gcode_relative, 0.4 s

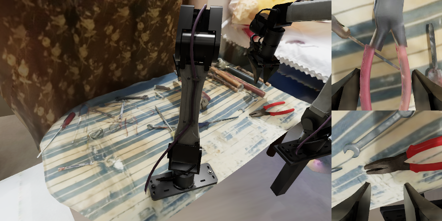R 273 -200 127, 14 -3 -99, -23 -97 0, 34. L 441 64 89, 67 4 -74, 5 -100 0, 53. Camera -286 367 523, 75 -22 -63, -28 -96 0

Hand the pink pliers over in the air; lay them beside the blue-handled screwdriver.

T1 G91 G1 X27.7 Y37.3 Z5.6 A1.4 B3.2 C-7.5 S45.9
T2 G91 G1 X-51.2 Y-17.6 Z0.9 A-1.0 B-0.4 C-13.0 S12.4
